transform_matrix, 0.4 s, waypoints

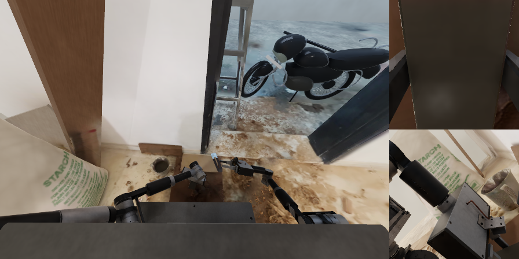R 504 -177 248, 13 99 11, 71 -1 -71, 75. L 455 2 45, 1 0 -100, -36 -93 0, 45. Base. Camera 145 1 1020, 63 0 -77, 0 -100 0
right matrix: 0.694 0.709 0.127 0.504 -0.168 -0.012 0.986 -0.177 0.700 -0.705 0.111 0.248; gripper: 0.075
left matrix: 0.931 -0.364 0.007 0.455 -0.364 -0.931 -0.002 0.002 0.007 -0.001 -1.000 0.045; gripper: 0.045
base: 0.000 0.000 0.000

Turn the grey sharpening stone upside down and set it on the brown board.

left matrix: 0.930 -0.368 -0.001 0.450 -0.368 -0.930 0.001 0.004 -0.001 -0.001 -1.000 0.053; gripper: 0.000
